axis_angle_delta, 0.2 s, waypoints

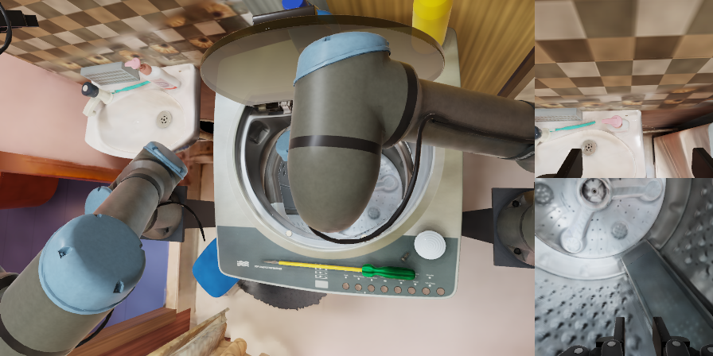R 70 -27 -238, -35 -29 -89, 20 -95 23, 26. L 373 518 409, 46 -1 -89, -2 -100 0, 88. Camera 8 -202 856, 10 36 -93, 4 -93 -36

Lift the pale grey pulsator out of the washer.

right position: 2.3 5.1 -13.2; rotation: 0.74 -0.30 -0.60 7.8; gripper: 2.6
